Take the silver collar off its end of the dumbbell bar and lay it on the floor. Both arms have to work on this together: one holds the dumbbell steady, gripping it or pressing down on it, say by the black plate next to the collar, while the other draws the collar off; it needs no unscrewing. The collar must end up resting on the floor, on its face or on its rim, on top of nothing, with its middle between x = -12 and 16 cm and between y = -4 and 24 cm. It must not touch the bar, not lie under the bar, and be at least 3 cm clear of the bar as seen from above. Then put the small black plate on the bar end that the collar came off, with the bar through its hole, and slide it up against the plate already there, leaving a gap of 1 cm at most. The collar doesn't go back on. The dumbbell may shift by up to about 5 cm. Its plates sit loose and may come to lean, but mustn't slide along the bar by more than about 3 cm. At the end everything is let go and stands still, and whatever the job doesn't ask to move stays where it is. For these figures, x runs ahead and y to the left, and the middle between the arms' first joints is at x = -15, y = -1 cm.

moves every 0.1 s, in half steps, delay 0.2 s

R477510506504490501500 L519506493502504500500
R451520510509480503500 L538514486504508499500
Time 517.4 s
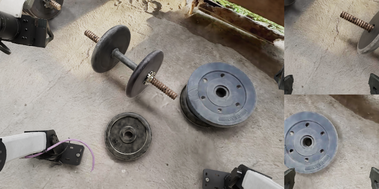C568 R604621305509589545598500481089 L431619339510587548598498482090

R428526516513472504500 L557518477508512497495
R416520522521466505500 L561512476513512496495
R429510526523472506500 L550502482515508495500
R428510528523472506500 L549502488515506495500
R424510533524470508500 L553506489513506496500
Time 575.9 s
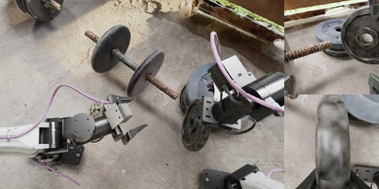C568 R551649285481598503597519483030 L503651293586527543545500411089

R457492525505490534490 L499500504
R455488522506490536490
R453490524505492534490
R456490525505494532490
R455490523507496529490
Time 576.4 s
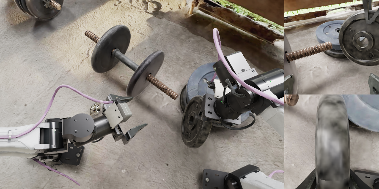C568 R552652288478598501596522485030 L503650293586525544546500411089

R459488523507496529490
R461486521507498529490
R462484516504498528490
R464482514504498528490
R464482514504498526490
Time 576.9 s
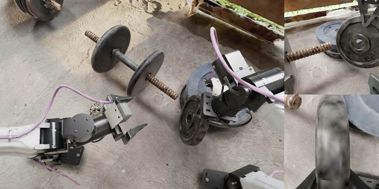C568 R551653290476597501596524487030 L503650293586525545546500411089

R463480512506500525490
R463480512506500525490
R463480512506500525490
R465480512506500525490
R465480512506500525490
R463480512506500525490
R465480512504500526490
R465478512506500525490
R465478512506500525490
R465480512504500526490
R465478512504500526490
R465480512504500526490
R465480512504500526490
R465478512504500526490
R465480512504500526490
R465478512506500525490
R465478512504500526490
R465480512504500526490
R465480512504500526490
R465478512506500525490
R465478512504500526490
R465478512504500526490
R465478512504500526490
R465478512504500526490
R465480512504500526490
R465480510506500525490
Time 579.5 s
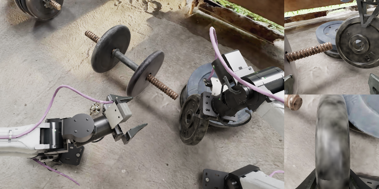C568 R551654290475597501596525487030 L503650293586525545546500411089

R465480510506498523490
R466480505504498522490
R468482501502498522490
R469482497501498520490
R469482497499498520490
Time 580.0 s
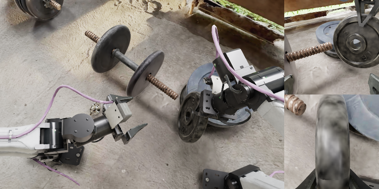C568 R551653292474596503596527487030 L503650293586525545546500411089

R469482497499498520490
R469482497499498520490
R469482497499496520490
R469482497499496520490
R469482497499498520490
R469482497499498520490
R469482497499498520490
R469482497499498520490
R469482497499498520490
R469482497499496520490
R466484503499498520490
R463486512500498522490
R459486521500498522490
R458486531502498524490
R460480529504500524490
R465476532506500521490
R467472532507500521490
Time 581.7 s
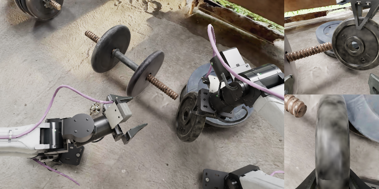C568 R549655293472596500595528487030 L503650293586525545546500411089

R467472534507500519490
R468472529507500519490
R471472531507500519490
R471470533509500519490
R473470533509500519490
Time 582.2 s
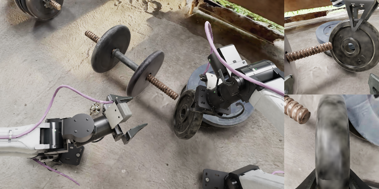C568 R548656296470596500595529486030 L503650293586525545546500411089

R473470533509500519490
R475470530509500517490
R474470529509500517490
R476470524509498517490
R477468520509500517490
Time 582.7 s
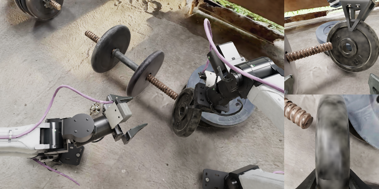C568 R547657298469595499594530486030 L503650293586525545546500411089

R478466514508500515490
R478466512507500515490
R478466512507498515490
R478466512507498515490
R478466514508498515490
R479464520508500515490
R478462526508500515490
R479460534510500515490
R480458540513502516490
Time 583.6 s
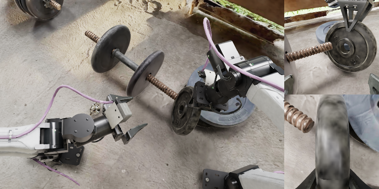C568 R547657299469595500594531486030 L503650293586525545546500411089

R480458540513500516490
R480460540512500514490
R479462534512500514490
R479462534510500515490
R479462532510498515490
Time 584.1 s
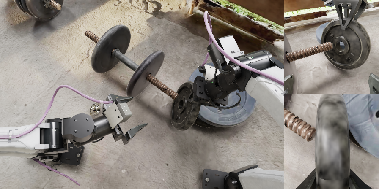C568 R547657304469595502594531485030 L503650293586525545546500411089

R478462528508498515490
R478460526510498515490
R478460524511498516490
R477458522509498517490
R477458522509498517490
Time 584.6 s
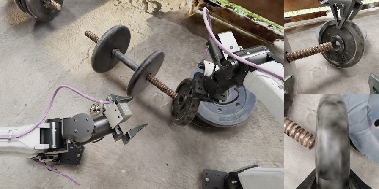C568 R547657307470595502594530485030 L503650293586525545546500411089

R477458520511496516490
R476458514511496516490
R476458512509496517490
R475458510509496517490
R476458512509496517490
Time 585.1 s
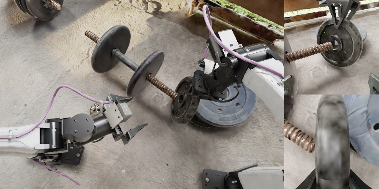C568 R547657308470595503594530484030 L503650293586525545546500411089

R475458510509496517490
R475458510509496517490
R475458510509496517490
R473458510509496517490
R469456509509496517490
R465458510507498517490
R461462506505498517490
R460466502503498516490
R458466501503500516490
R455466497502500514490
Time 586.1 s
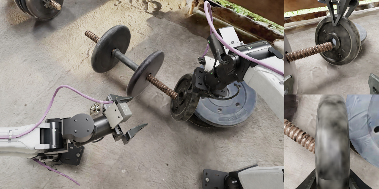C568 R547655310469595505594531484030 L503650293586525545546500411089

R457466497502502512490
R459464499501506508490
R462464502503508504490
R462464504502510500490
R464466504502510500490
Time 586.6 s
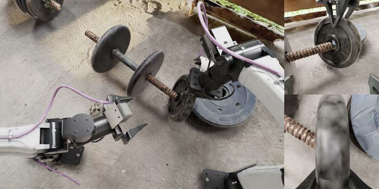C568 R543655309471596503594529482030 L503650293586525545546500411089

R466466503504512499490
R470466503504512499490
R472468504504512497490
R475468506503512495490
R475468508505514495490
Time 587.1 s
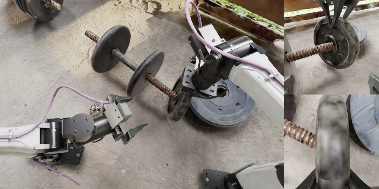C568 R540654309480598503595520474030 L503650293586525545546500411089

R477470510505514495490
R482470511505514495490
R484470513507514495490
R486470512509512494490
R489470510510510496490
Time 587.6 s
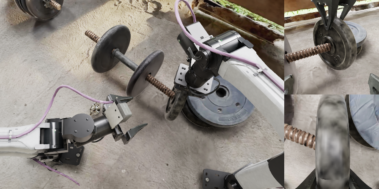C568 R538653310486599502594514468030 L503650293586525545546500411089

R493470509510506498490
R495470509510504498490
R497470509512502500490
R497470509512502500490
R497470507512500500490
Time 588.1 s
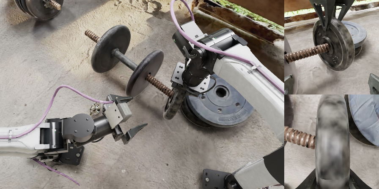C568 R536653311488599501592511463030 L503650293586525545546500411089

R497470507512500500490
R497470507512500500490
R497470507512500500490
R497470507512500500490 L487504510500490500495
R497470507512500500490 L477510518498480502495
R499470508510500500490 L460516531497468505488
R499472508511500502490 L452520538497458505491
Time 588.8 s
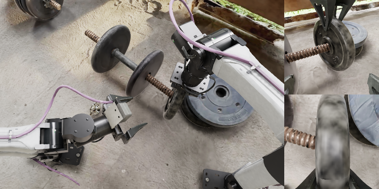C568 R536653311489599502592511463030 L502651294585525547549500413085

R499472508511500502490 L443524548495450505487
R499474508511500502490 L439530550495446507492
R499474508511500502490 L448528553495450505491
R499474508511500502490 L456526554497456505494
R499474508511500502490 L478526554496468503500
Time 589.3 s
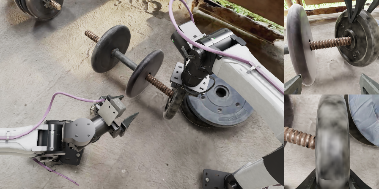C568 R536653311489599502592511463030 L494654301570529566569500427066

R499474506511500502490 L495520554498476500500
R499474506511500502490 L512510547499486496500
R499474506511500502490 L522496537500494490500
R499474506511500502490 L529486528502500486500
R499474508511500502490 L527478518504502485500
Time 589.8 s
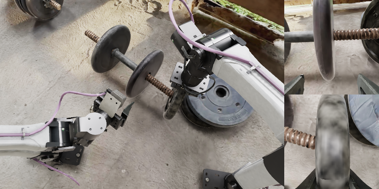C568 R536653311489599502592511463030 L491662309556535575579504439063

R499474508511500502490 L527476514504504487500
R499474506511500502490 L524478512504504489500
R499474506511500502490 L525482516503502491500
R499474508511500502490 L525482516503502491500
R499474508511500502490 L525478516503502491500
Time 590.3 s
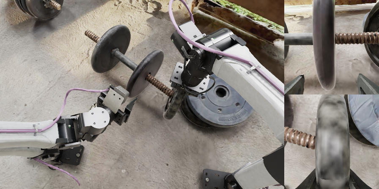C568 R536653311489599502592510463030 L494663313556534575580503439063

R499474508511500502490 L525476516502504489500
R499474506511500502490 L522474511502504489500
R499474506511500502490 L519476507503504491500
R499474508511500502490 L517476503503502491500
R499474508509500503490 L515476506503502493500
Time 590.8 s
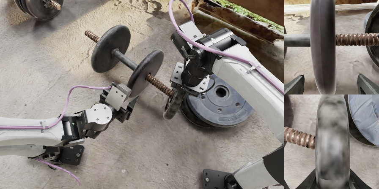C568 R536653311489599502592510463030 L495664315557534575579502439063

R499474508511500502490 L515478506503502493500
R499472506511500502490 L515478504503502493500
R499474506511500502490 L513480504503502493500
R499474508511500502490 L513480506503502493500
R499474508511500502490 L513480504503502493500
R499474508511500502490 L513480504503500493500
R499474506511500502490 L513482504503500493500
R499474506511500502490 L511482504503500493500
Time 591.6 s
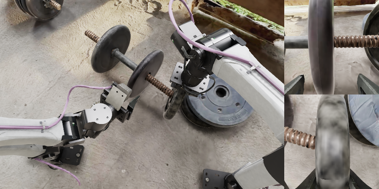C568 R536653311489599502592510463030 L496663315558533575579501439063

R499474508511500502490 L511480506503500493500
R499474508511500502490 L511480504503500493500
R499474506511500502490 L511480504503500493500
R499474506511500502490 L511480504503500493500
R499474508511500502490 L511480504503500493500
R499474508511500502490 L511482504503500495500
R499474508511500502490 L511482504503500495500
R499474506511500502490 L509482505
R499474508511500502490 L509486503
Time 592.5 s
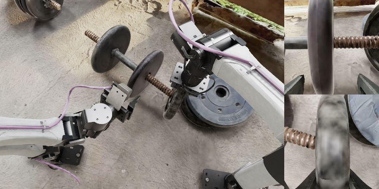C568 R536653311490599502592510463030 L496663315558533575579501439063

R499474508511500502490 L509486503
R499474508511500502490 L509486503
R499474506511500502490 L507486505
R499474506511500502490 L507486505
R499474508511500502490 L507486505501500496460
R499474506511500502490 L507486503501500496460
R499474506509500503490 L509486503501500496460
R499474508511500502490 L512486500501504496476
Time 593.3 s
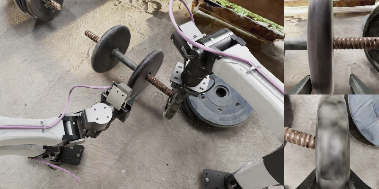C568 R536653311490599502592510463030 L496663316557532576580501439034

R499474506511500502490 L512486500501504496477
R499474508511500502490 L512486500501504496477
R499474508511500502490 L512486498501504496477
R499474508511500502490 L512486498501504496490
R499474508511500502490 L512486498501504496490
R499474506511500502490 L512486498
R499474508511500502490 L512486498501504496490
R499474508511500502490 L512486500
R499474506511500502490 L510486500
R499474508511500502490 L512486500
R499474508509500503490 L512486498501504496490
R499474508509500503490 L512486498501504496490
R499474508511500502490 L512486498501504496490
R499472506511500502490 L512486498501502496490
R499474506511500502490 L512486498
R499474508511500502490 L510486500
R496474511510504500490 L510486500
R492474515510510498490 L510486500501502494490
R487474520512516496490 L510486500501502494490
R482474525512520496490 L510486500501502494490
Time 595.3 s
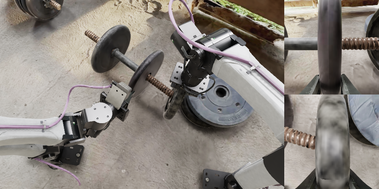C568 R536653311490600502592510462030 L496663316556532576580502440023

R477474530512524496490 L510486500
R473474535514526498490 L510486500501502494490
R468474540514526500490 L510486500
R464474542516524501490 L510488500
R463472545516520501490 L510488500
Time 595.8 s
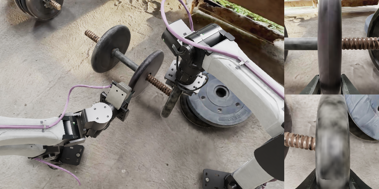C568 R534653312496600501587504451030 L496663316556532576580502440023

R461472545516518501490 L510486500
R462474543514516500490 L510488500
R466472540514514500490 L510486500
R472472537514512500490 L510486500501502494490
R500500500500500500490 L510486500501502494490
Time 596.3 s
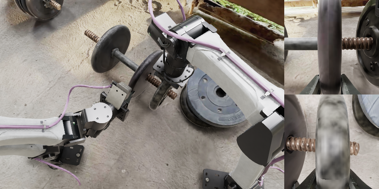C568 R525653318495600503582506443030 L496663316556532576580502440023

R500500500500500500490 L510488500
R516502485 L510486500501502494490
R530498473 L510486500501502494490
R545498464499498494490 L510488500501502494490
R545496464499498492490 L510488500501502494490
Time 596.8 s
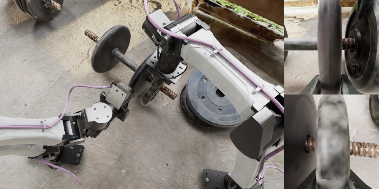C568 R520654322490599505581511442030 L496663316556532576580502440023

R543496465496498490490 L510486500501502494490
R541494465494498491490 L510486500501502494490
R539494465494498491490 L510486500501502494490
R539494465494500491490 L510486500501502494490
R538492470494500489490 L510486500501502494490
R534490472494502489490 L510486500501502494490
R530488475494502487490 L510488500501502494490
R527484479496504487490 L510488500501502494490
R524482484495504485490 L510486500501502494490
R519482495498506486490 L510486500501502494490
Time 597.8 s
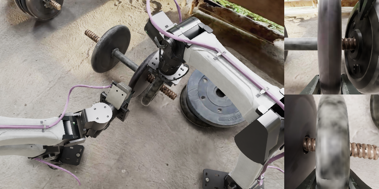C568 R521654321489599506581512443030 L496663316556532576580502440023

R511486502498506488490 L510486500501502494490
R507488503500506490490 L510486500501502494490
R508488501500504490490 L510488498501502494490
R508488501503504491490 L510488498501502494490
R510488500500504490490 L510486500501502494490
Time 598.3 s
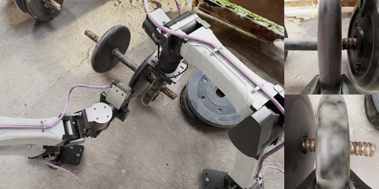C568 R521653322492600503580508440030 L496663316556532576580502440023

R512488498500504490490 L510486500501502494490
R512488498502502489490 L510486500501502494490
R515488495503502491490 L510486500501502494490
R517488493503502491490 L510486500501502494490
R519488493503502491490 L510488500501502494490
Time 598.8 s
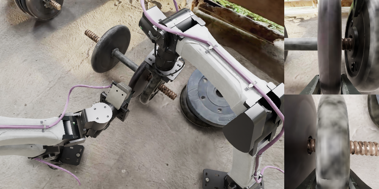C568 R519653323493600503579507439030 L496663316556532576580502440023

R517488493503502491490 L510486500501502494490
R519488493503500491490 L510488500501502494490
R519488493503500491490 L510488500501502494490
R517488493503500491490 L510486500501502494490
R517488493503500491490 L510486500501502494490
R515490495503500491490 L510488500501502494490
R514490498502502489490 L510488500501502494490
R510490500504502489490 L510486500501502494490
R507490503504502489490 L510486500501502494490
R507490503506502489490 L510486500501502494490
R511490502504502489490 L510486500501502494490
R514492500504502489490 L510486500501502494490
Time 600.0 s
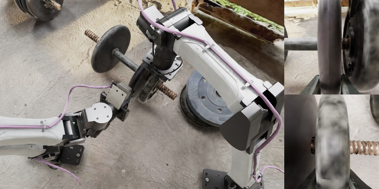C568 R518653324493600503579507439030 L496663316556532576580502440023

R516490497504502489490 L510486500501502494490
R519492495504502487490 L510486500501502494490
R519490495504502487490 L510488500501502494490
R521490494502502489490 L510488500501502494490
R521490494502502489490 L510486500501502494490
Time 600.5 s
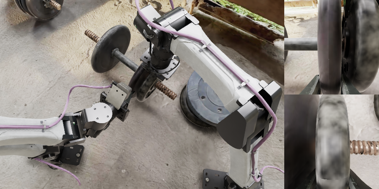C568 R516653325493600504578508438030 L496663316556532576580502440023

R523490494502502489490 L510486500501502494490
R523490494502502489490 L510486500501502494490
R523490494502502489490 L510486500501502494490
R521490494502502489490 L510486500501502494490
R523498494502502489490 L510488500501502494490
R521504494502500489490 L510488500501502494490
R521510494502500489490 L510486500501502494490
R521516494502500489490 L510486500501502494490
R521516494502500489514 L510486500501502494490
R523512492502500489509 L510488500501502494490
R523498492503500491508 L510486500501502494490
R526518488496502487500 L512488498
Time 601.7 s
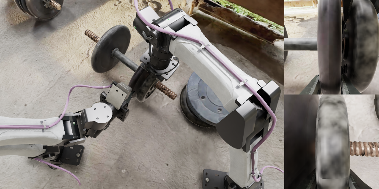C568 R516652325492599506578510438035 L496663316556532576580502440023

R535552476483502481500 L512488498
R545572466473502474500 L510486500
R566568455478500479500 L510486500502504498514
R583556448484500486500 L510486498
R600558441489500494500 L507486493501504496507
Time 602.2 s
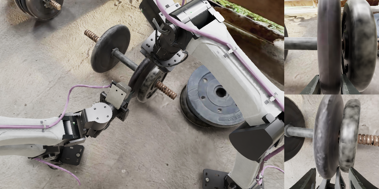C568 R514636327479595522576530442039 L495663316556532576580501441023

R605560450494500499500 L492496489502500500495
R585584460491498493500 L488498490
R575592465489494496500 L482494477
R566602471487494496500 L477496469
R558610472482494491500 L477502469
